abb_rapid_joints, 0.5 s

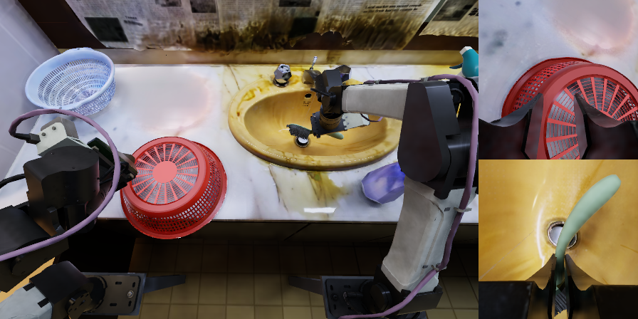R joints 7 129 85 -29 21 89, 476 -276 -42, 31 -32 -89, -95 -13 -29, 8. L joints -32 47 27 -16 -40 -44, 263 254 133, 87 22 -45, 38 -88 30, 35. Camera 51 -16 558, 46 1 -89, 1 -100 0
T_ROB_R: MoveAbsJ [7.4,129.3,85.4,-29.2,21.2,89.5], vmax, fine, tool0;
T_ROB_R: g_MoveTo 8.3;
T_ROB_L: MoveAbsJ [-31.7,46.6,26.8,-15.8,-40.2,-44.2], vmax, fine, tool0;
T_ROB_L: g_MoveTo 35.2;

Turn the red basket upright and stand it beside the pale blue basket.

T_ROB_R: MoveAbsJ [7.4,126.2,85.3,-30.7,19.3,89.5], vmax, fine, tool0;
T_ROB_R: g_MoveTo 0.0;
T_ROB_L: MoveAbsJ [-58.0,48.3,36.5,-49.1,-58.6,-52.1], vmax, fine, tool0;
